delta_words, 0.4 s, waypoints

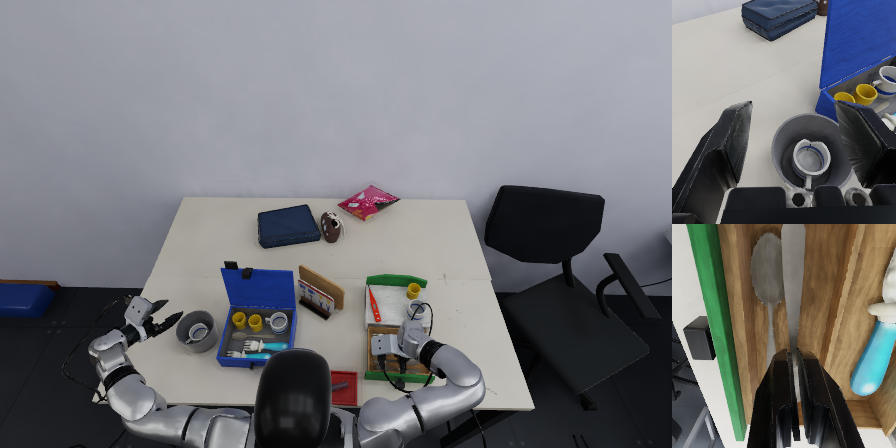R 195 961 333, -1 100 -3, 0 3 100, 5. L -425 827 417, 49 37 79, 85 0 -53, 57. Camera 1008, 1 75 66, 100 -1 0

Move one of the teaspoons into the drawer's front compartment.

R left 1 up 4 away 7 tipaway 2 close 5 L right 1 tipaway 0 close 1
